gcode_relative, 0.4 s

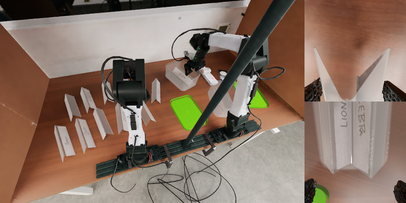R 414 -201 127, 16 5 -98, 29 -96 -1, 82. L 300 182 53, -9 2 -100, 17 -99 -4, 61. Camera -168 234 667, 59 -16 -79, -26 -96 0

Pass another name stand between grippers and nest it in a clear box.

T1 G91 G1 X-45.5 Y22.1 Z-0.5 A1.4 B-2.9 C6.0 S82.1
T2 G91 G1 X5.6 Y-9.8 Z21.4 A0.3 B-0.2 C8.0 S57.3
